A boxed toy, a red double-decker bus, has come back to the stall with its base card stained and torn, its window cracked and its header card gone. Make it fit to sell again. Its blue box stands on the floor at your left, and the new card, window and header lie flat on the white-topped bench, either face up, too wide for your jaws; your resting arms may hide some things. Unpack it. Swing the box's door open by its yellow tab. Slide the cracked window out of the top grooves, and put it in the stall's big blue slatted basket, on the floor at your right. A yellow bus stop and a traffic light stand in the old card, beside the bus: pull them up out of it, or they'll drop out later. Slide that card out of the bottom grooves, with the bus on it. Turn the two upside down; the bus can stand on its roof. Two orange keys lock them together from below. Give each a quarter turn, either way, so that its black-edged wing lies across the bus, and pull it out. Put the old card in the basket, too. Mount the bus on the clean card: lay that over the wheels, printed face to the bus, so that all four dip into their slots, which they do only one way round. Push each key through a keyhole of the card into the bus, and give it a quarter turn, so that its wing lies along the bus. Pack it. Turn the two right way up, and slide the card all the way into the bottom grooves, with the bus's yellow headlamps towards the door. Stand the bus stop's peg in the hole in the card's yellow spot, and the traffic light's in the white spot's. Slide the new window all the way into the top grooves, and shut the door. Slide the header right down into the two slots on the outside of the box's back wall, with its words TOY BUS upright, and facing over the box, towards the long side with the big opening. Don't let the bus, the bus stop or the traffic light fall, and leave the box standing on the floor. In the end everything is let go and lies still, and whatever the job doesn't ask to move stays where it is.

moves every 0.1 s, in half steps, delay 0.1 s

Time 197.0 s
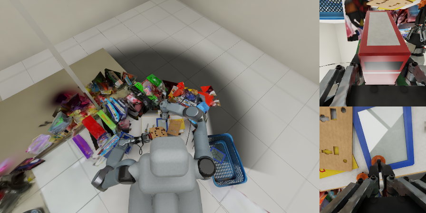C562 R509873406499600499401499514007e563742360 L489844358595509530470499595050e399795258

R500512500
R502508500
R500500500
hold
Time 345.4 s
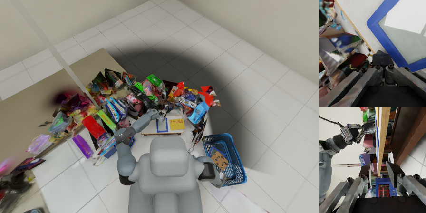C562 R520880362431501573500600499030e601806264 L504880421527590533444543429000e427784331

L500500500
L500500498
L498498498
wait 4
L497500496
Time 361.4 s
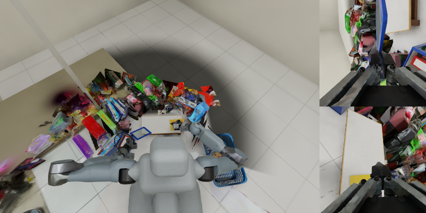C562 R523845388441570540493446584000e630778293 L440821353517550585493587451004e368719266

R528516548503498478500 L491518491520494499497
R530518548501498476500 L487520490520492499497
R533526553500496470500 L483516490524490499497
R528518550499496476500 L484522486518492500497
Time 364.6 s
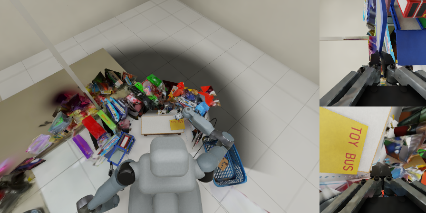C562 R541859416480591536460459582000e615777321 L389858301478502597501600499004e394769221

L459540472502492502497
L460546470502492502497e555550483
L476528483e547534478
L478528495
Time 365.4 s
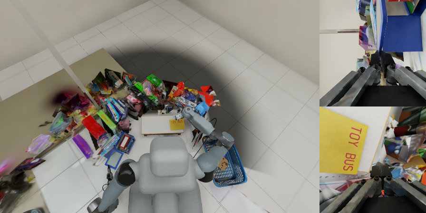C562 R541859416480591536460459582000e615777321 L383872298475501597501600499004e407782219

L486516500
L489512505
L495512505
L497514504e528522502
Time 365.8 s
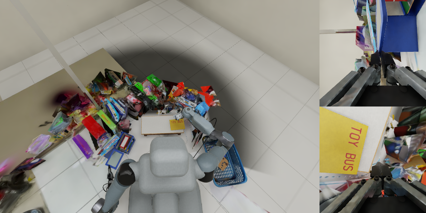C562 R541859416480591536460459582000e615777321 L381875298473501596500600499004e412786219

L500514502e532524500
L490508499
L492500501
hold
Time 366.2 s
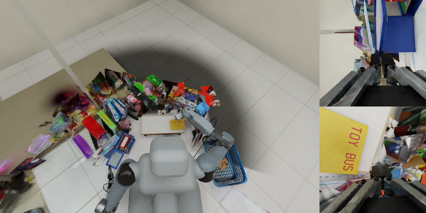C562 R541859416480591536460459582000e615777321 L381877298474501596500600499004e415788219

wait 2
L499500506
L499500510500502500497
L498500514
L498500514502504500497e510508501
L502500514e516508498
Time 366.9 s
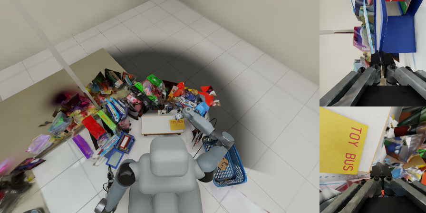C562 R541859416480591536460459582000e615777321 L382877301476500597500600500004e415789219

L494500511
L497498508
L503498510
L504498515
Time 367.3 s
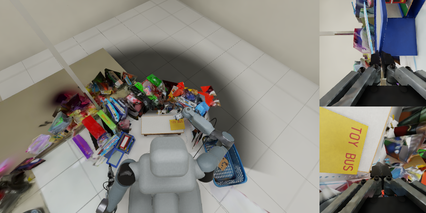C562 R541859416480591536460459582000e615777321 L382878302476500597500600500004e417790219

L503498510e517504492
L503498510e519504491
L499498508
L501496508
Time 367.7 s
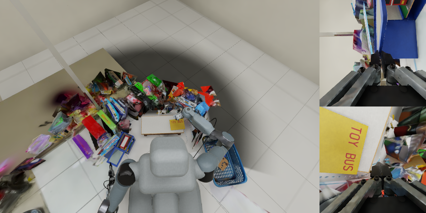C562 R541859416480591536460459582000e615777321 L383878304476500597500600500004e419790219

L501498510
L503500510
L503498508e515504494
L501498506e515504494
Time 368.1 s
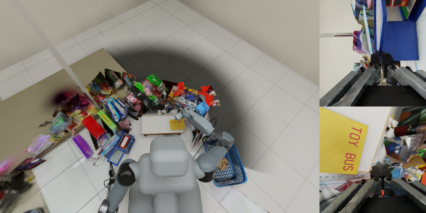C562 R541859416480591536460459582000e615777321 L384878306476500597500600500004e420790218

L494498501
hold
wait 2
L507500523
L518500547
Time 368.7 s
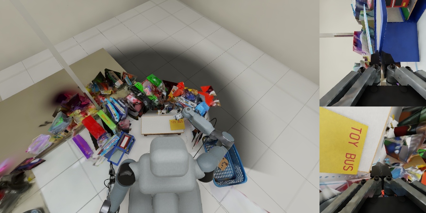C562 R541859416480591536460459582000e615777321 L384878307476500597500600500004e421791218

L524498560
L526498560
L526498558
L528498560
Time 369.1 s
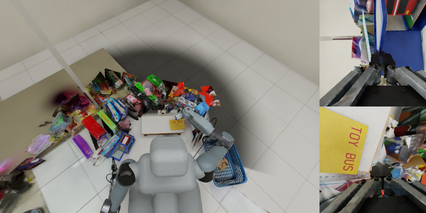C562 R541859416480591536460459582000e615777321 L388878319475500597500600500004e422793219

L528498560e517514508
L528498558e517516510
L518498535
L516498530
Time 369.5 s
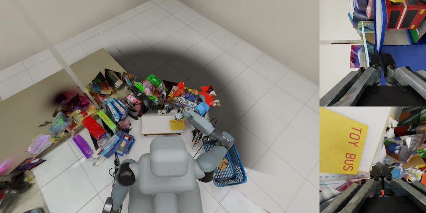C562 R541859416480591536460459582000e615777321 L392877329475500597500600500004e425795221

L518500535
L519500539
L515500524
L512500518
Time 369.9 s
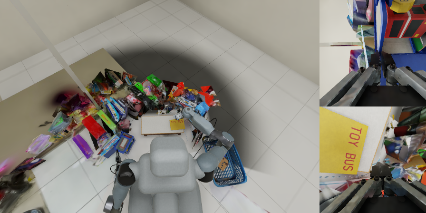C562 R541859416480591536460459582000e615777321 L395878335475500597500600500004e425797223

L512500518
L513498520
L512500516
L510500515
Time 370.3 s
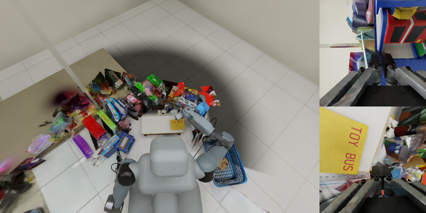C562 R541859416480591536460459582000e615777321 L396878338475500597500600500004e426798224

L510500515
L510500515
L509500511
L507500507
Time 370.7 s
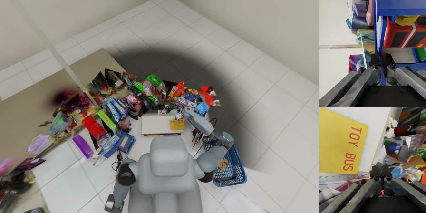C562 R541859416480591536460459582000e615777321 L397878340475500597500600500004e426798225

L506500503
L506500503
L504500501
hold
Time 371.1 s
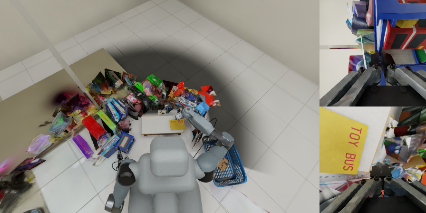C562 R541859416480591536460459582000e615777321 L397878340475500597500600500004e426798225

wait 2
L502500500500498500514
L502500500500498500510
L500500500500500500507
hold
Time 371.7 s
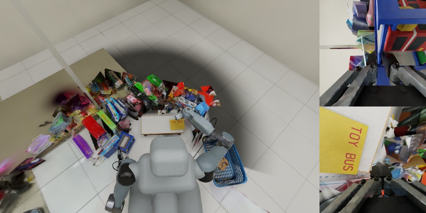C562 R541859416480591536460459582000e615777321 L398877341475500597500600501013e426798225

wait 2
L486502472
L475500444
L469504431
L474460452
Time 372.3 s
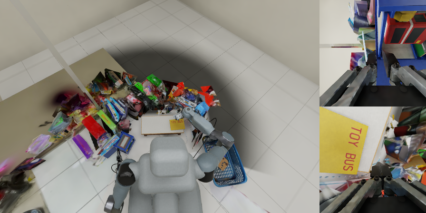C562 R541859416480591536460459582000e615777321 L395877333476499597500600501013e424794221

L482414471496500501500
L479414489486506502493
L476438497473510502493
L476460501469512502490
